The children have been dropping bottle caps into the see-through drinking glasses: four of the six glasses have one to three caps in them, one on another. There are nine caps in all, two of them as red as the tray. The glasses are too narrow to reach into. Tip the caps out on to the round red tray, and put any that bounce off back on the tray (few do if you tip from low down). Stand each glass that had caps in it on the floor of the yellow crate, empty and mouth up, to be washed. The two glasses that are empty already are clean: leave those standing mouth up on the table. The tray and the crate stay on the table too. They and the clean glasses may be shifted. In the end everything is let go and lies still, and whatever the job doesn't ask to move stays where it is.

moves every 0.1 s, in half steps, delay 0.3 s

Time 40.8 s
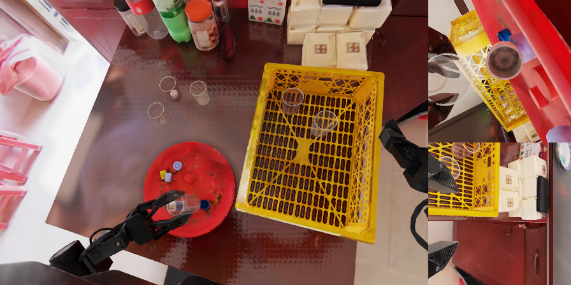C570 R577624295519562576597500476070e568513205 L453655260590507544464454581047e358595188

L508478519512500507490
L517456537527502515490
L535442548543506527490
L552444549551508537490e499498498
L570446546555512540490e501510510
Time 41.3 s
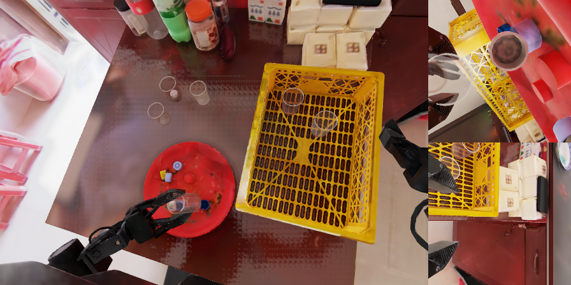C570 R577624295519562576597500476070e568513205 L455652262590508543467448578047e358595187

L587450533561520545490
L592452538563522544490
L593450541562522542490
L594456543562526542490e520560582
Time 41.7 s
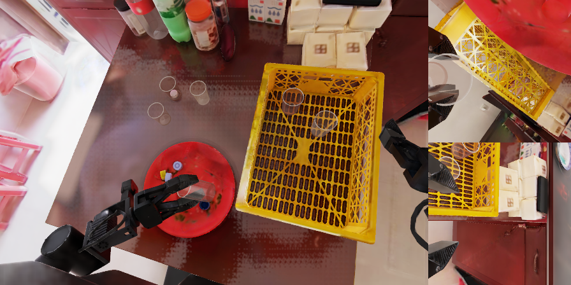C570 R577624295519562576597500476070e568513205 L466644270590519539494416554047e360596188

L594460543562530540490e517568610
L593468540564536540490
L593474541564536540490
L595486545563538538490
